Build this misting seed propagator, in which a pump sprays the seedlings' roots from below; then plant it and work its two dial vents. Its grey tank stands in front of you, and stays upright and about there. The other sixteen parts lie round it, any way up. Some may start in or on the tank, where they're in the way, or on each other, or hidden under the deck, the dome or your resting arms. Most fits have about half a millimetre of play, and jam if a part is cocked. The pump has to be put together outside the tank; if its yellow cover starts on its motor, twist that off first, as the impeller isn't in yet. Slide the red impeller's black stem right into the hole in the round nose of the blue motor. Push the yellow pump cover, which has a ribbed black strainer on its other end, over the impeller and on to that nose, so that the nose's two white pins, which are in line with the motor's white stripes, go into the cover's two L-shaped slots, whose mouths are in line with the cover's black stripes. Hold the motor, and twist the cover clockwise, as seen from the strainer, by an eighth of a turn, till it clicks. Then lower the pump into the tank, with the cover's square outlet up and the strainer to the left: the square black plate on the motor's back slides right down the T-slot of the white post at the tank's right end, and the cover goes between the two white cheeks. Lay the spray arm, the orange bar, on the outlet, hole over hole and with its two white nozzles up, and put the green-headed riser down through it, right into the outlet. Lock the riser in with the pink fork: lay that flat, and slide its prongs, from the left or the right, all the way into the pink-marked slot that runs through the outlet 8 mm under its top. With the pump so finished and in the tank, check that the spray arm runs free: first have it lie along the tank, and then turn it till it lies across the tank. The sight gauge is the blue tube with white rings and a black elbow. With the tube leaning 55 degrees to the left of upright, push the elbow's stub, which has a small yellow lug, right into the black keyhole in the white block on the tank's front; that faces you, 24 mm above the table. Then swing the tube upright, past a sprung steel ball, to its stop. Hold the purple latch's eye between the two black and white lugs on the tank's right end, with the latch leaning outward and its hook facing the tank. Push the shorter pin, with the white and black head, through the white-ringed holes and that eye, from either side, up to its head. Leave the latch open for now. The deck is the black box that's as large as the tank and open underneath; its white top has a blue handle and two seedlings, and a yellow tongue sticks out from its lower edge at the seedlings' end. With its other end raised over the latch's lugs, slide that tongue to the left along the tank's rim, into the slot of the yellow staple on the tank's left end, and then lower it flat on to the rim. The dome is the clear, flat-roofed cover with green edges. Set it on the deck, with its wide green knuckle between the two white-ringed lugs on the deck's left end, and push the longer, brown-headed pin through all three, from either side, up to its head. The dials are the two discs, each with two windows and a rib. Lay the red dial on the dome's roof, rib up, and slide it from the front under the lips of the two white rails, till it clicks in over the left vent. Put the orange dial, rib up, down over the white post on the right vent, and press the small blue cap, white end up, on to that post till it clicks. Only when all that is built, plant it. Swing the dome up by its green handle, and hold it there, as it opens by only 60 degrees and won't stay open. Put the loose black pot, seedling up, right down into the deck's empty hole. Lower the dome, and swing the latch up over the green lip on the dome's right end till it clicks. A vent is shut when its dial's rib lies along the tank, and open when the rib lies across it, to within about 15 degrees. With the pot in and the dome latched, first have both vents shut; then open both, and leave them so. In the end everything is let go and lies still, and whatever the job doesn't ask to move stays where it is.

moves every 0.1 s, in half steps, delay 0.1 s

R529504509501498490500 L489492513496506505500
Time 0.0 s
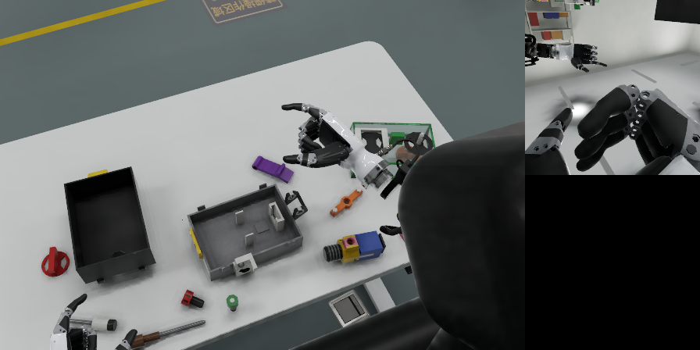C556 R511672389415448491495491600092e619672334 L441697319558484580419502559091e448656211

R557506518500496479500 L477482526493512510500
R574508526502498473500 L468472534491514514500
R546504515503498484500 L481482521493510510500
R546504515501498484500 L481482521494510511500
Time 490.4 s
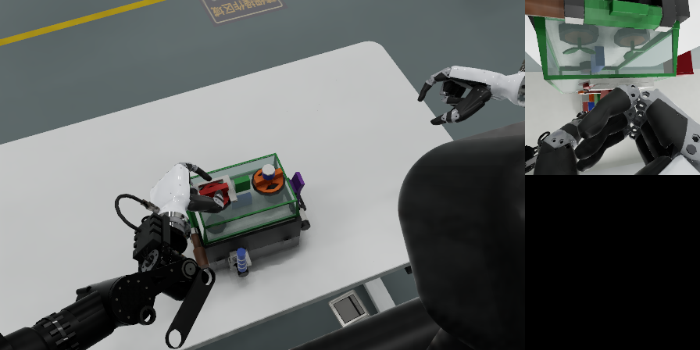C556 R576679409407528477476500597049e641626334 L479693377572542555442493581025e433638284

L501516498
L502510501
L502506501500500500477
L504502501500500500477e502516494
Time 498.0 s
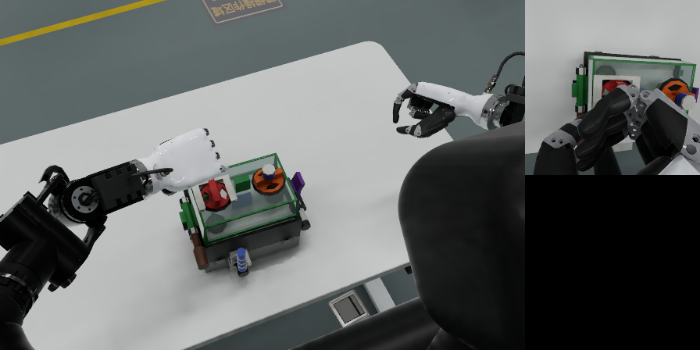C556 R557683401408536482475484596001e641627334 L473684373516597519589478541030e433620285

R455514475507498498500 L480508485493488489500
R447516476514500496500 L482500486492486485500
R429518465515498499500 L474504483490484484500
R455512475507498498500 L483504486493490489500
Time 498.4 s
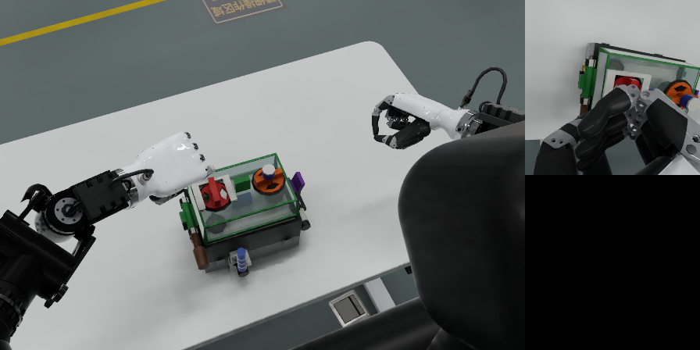C556 R549685398409539485475477594000e639629336 L469684371522596516583473549030e430622282

R454512475507498498500 L483504486493490489500
R445514476514500496500 L482502486492488485500
R428518462513498498500 L474504483491484482500e488516473
R454512475507498498500 L482506486493490489500e490514480
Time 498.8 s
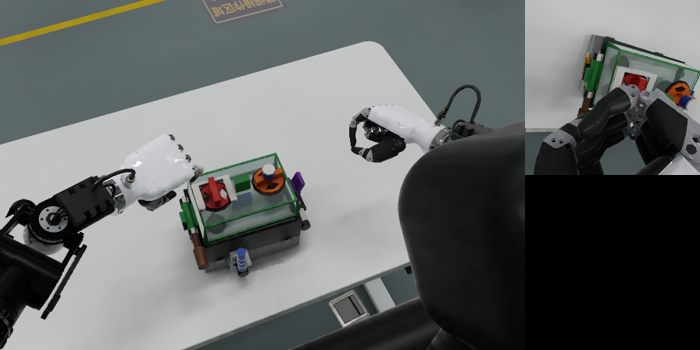C556 R537688392410543489474468591000e635635341 L465683369531594515574466558030e429623278

R454512475509498499500e476536515 L480510483493490489500
R445514476513500498500e466548521 L480504483492486485500
R428518462513498500500 L475504481491484482500
R454510475508500501500 L483504488493490489500
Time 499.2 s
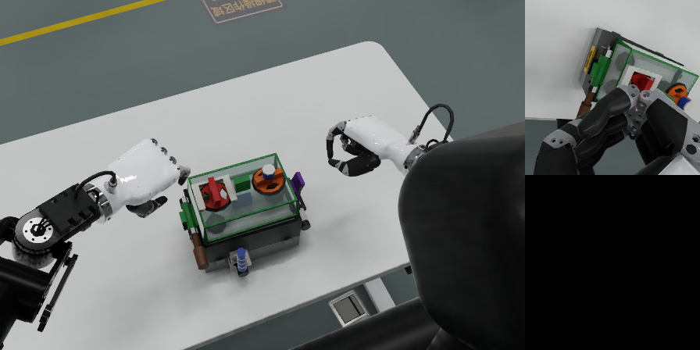C556 R527690388411545493473460587000e628642345 L462683367539591513565462566030e427624274

R454514475507498498500 L483504488493490489500
R445518476512500495500 L482502486492486485500
R431522467513498498500e458636459 L475504481490484484500
R455518477507500498500e480628443 L483504486493490489500
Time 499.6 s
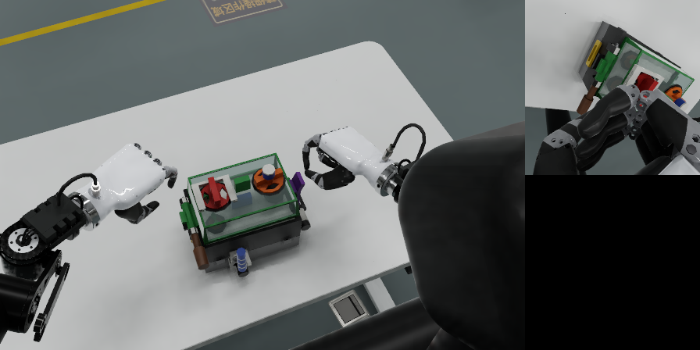C556 R517692383412547495470454583000e621650347 L458683365546588513557460572030e426625271

R475534492498506499500e481596450 L478502484492488485500
R473542493498504499500 L471502480489480475500
R479528493 L460504474487476475500
R493510496 L461504473487476475500
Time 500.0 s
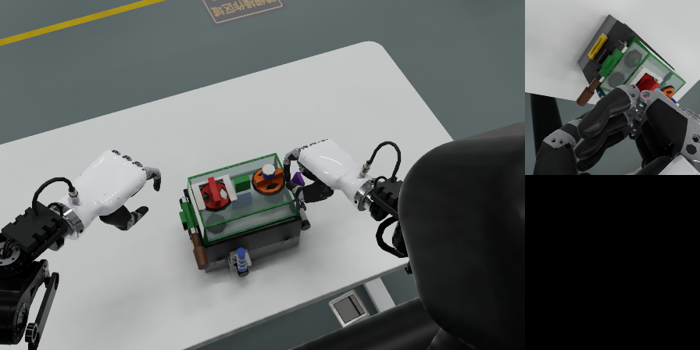C556 R510698381413548497470452583000e616668339 L453682362557581514540457581030e425625266

R500502500e499524477 L462502473485476474500
Re498530472 L462504473485476474500
R499504497 L462502473488476473500
L462502473488476473500
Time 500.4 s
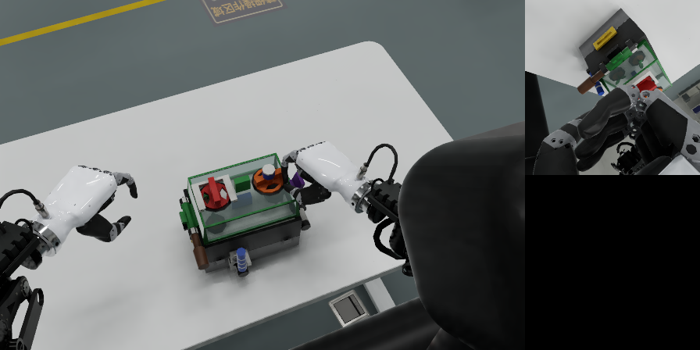C556 R510698380413548497471452583000e616672336 L445681358569570519516459590030e423625260

L462504473485476474500
R503502503e498530468 L462502473485476474500
Re497534463 L462502475488476473500e498506466
R501504498 L462502475488476473500e498506466
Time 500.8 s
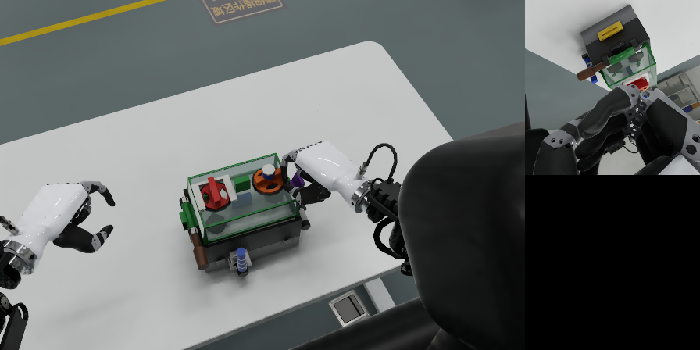C556 R510698381412548497471453583000e615674335 L438679354578557527494465594030e423624255

L462512469483476474500
L463506471485476474500
Re494528467 L464500476488476473500
Re493532462 L464502476486476472500
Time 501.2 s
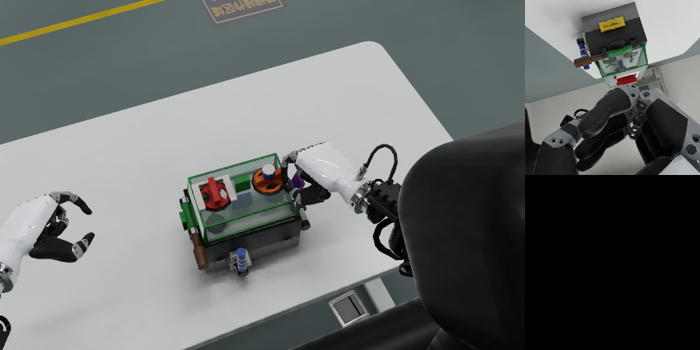C556 R510698381413549497471452583000e615675333 L431680350582545534474476594030e423624250

L478504483492486485500
L480502485493488489500
L480500485492486485500
Re491524468 L478502484490486484500
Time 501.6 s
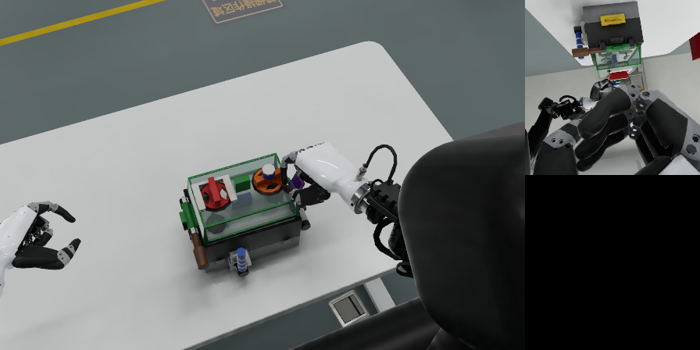C556 R510698381412548497471452583000e614679329 L426680346583536543459487590030e423623247

Re490526465 L489504488495492490500
L490502491496492492500
L489500490497492491500
L489502490497492491500
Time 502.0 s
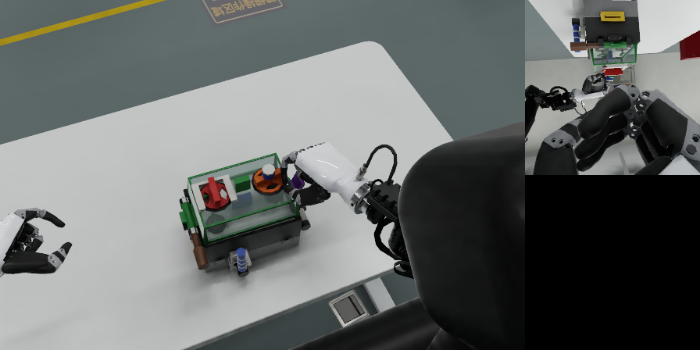C556 R510698381412548497471453583000e613681326 L423680345583532547453494588030e423622245

Re493516477 L488502492496494492500
Re491518476 L490502493494494492500
L490500493496492492500
L490500493497494495500
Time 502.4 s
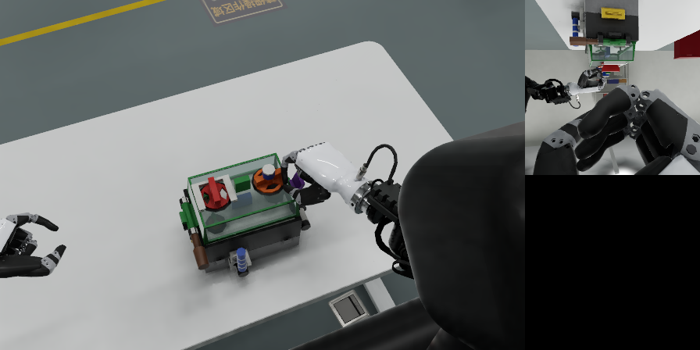C556 R510698381412548497471453583000e612683324 L421679344582528550448498585030e423622244

L496502494
L499502497
hold
hold
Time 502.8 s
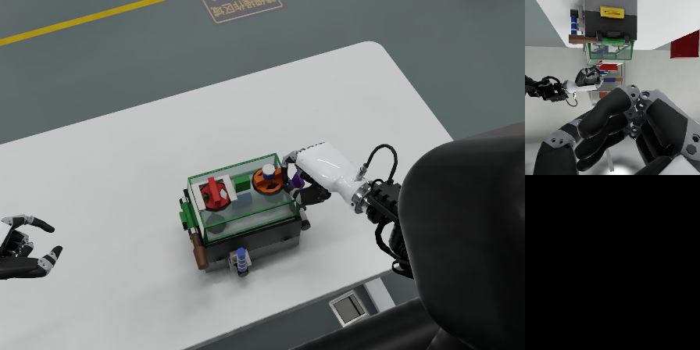C556 R510698381413548497471452583000e612683323 L420679343582528551447499585030e423621244

hold
hold
R498500506
R494500511
R496500511
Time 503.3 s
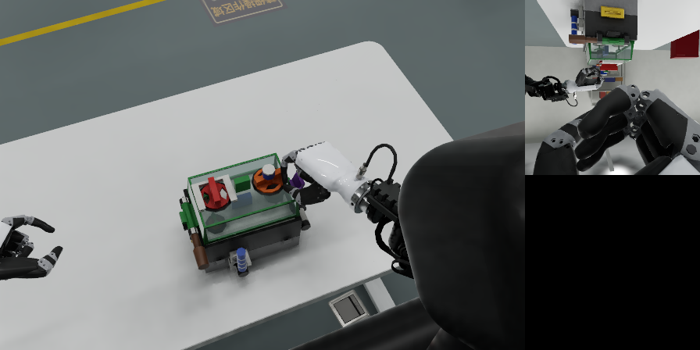C556 R510698381413548497471452583000e612683323 L420679343582528551447500585030e423621244

R497500510500496500500
R499502510500492500500
R504502514500490500500e506494506
R504500514500490500500
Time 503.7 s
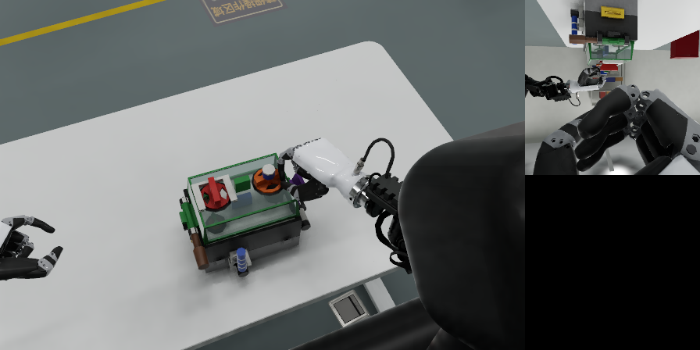C556 R509698383413548492466452581000e612682325 L420680343582528551447500585030e423621244

R504502514500492500500
R502502513501490498500
R502502513501490498500
R502502513500492500500
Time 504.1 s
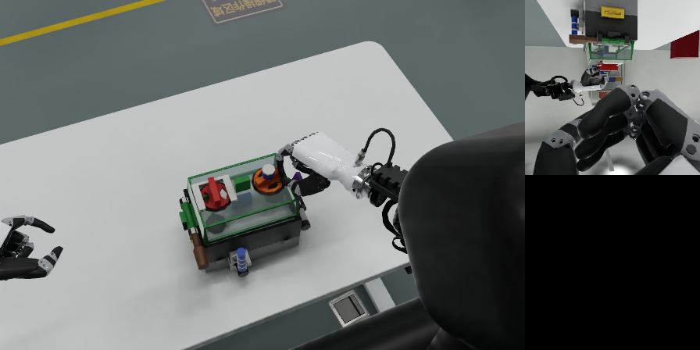C556 R508698385413548485460452578000e612680327 L420680343582528551447500585030e423621244

R500504513500492500500
R500504513501490498500
R500502513501490498500
R499502510500490500500
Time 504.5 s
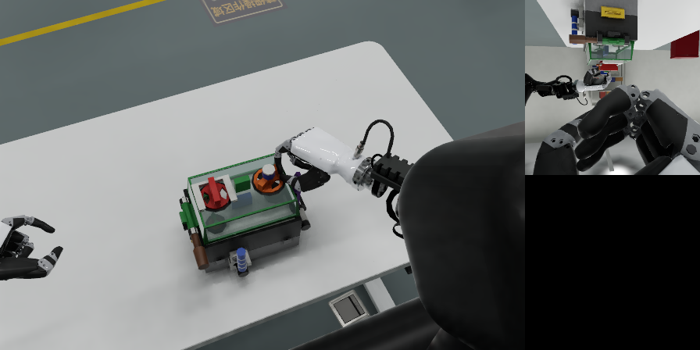C556 R508698386415548479454452575000e613678330 L420680343582528551447500585030e423621244

R499502510500490500500
R498500512500492500500
R496500511500492500500
R495500509501490498500
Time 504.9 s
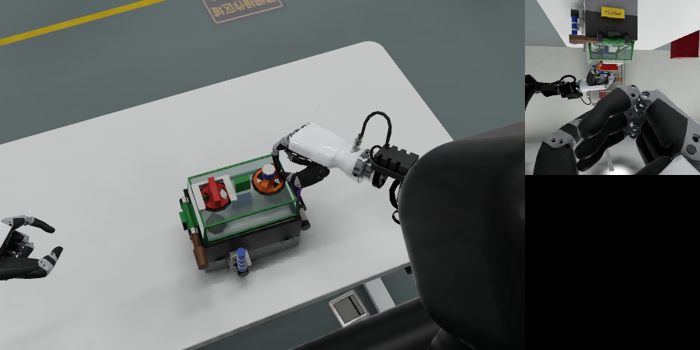C556 R507698388416547473449452571000e612677333 L420680343582528551447500585030e423621244

R495502509501490498500
R495502509500490500500
R496502507500490500500
R494500506500490500500
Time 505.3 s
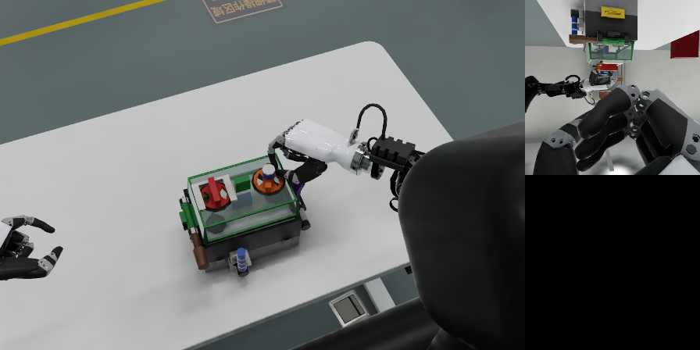C556 R506698388419548467444452568000e611675336 L420680343582528551447500585030e423621244

R494500506500490500500
R492500504500490500500
R492500504500492500500
R495500503500494500500
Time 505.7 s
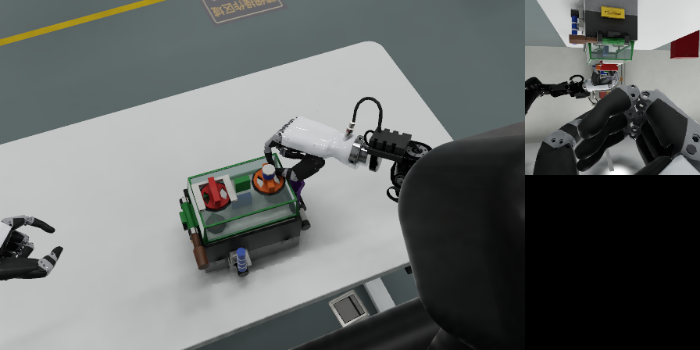C556 R504698389422548461439452563000e609673339 L420680343582528551447500585030e423621244

R495500503500496500500
R496500501500496500500
hold
hold
